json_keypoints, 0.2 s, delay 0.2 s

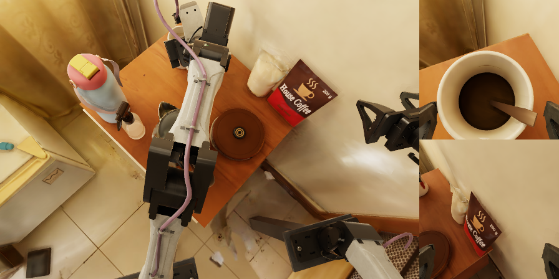R 274 -277 305, 84 0 -54, -1 -100 -1, 90. L 593 27 104, 70 15 -70, 21 -98 0, 89. Camera 183 127 710, 21 -16 -97, -23 -97 11
{"right": {"points": [173.3, -276.8, 370.7, 274.7, -222.4, 306.1, 273.2, -332.0, 304.5]}, "left": {"points": [508.9, 8.8, 188.0, 604.4, -26.4, 104.3, 581.2, 80.0, 103.9]}}

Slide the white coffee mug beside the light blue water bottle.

{"right": {"points": [173.3, -276.8, 370.7, 274.7, -222.4, 306.1, 273.3, -332.0, 304.6]}, "left": {"points": [532.9, 16.3, 160.4, 625.0, -18.9, 72.8, 602.7, 88.4, 74.8]}}
